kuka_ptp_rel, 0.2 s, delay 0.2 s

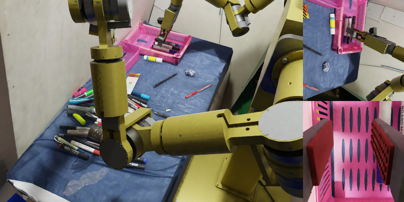R joints -54 92 -132 99 14 -115 -134, 541 -265 86, 27 1 -96, 1 -100 -1, 32. L joints -150 -82 115 -106 -65 98 -79, 530 131 407, 28 -74 -61, 11 -61 79, 82. Camera 119 747 865, 29 -61 -74, -91 -43 0

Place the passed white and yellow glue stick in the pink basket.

R: GRIP(33.4)
L: PTP_REL {A1 -0.07, A2 -0.02, A3 -0.08, A4 0.00, A5 -0.04, A6 0.14, A7 -0.05}
L: GRIP(82.9)
